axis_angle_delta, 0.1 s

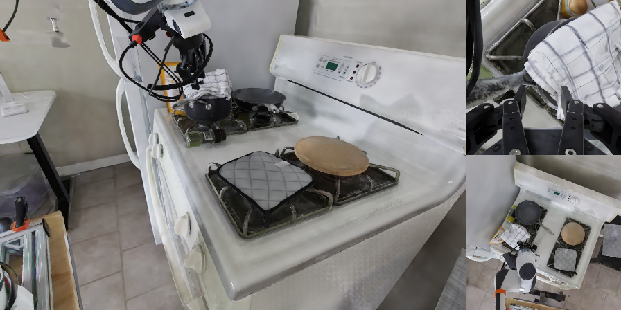R 535 220 182, 35 28 -89, 71 55 45, 45. Camera 225 -367 343, 51 68 -52, 81 -58 4

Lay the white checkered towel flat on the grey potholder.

position: 1.9 0.9 -1.0; rotation: 0.43 -0.82 -0.37 1.1; gripper: 4.5
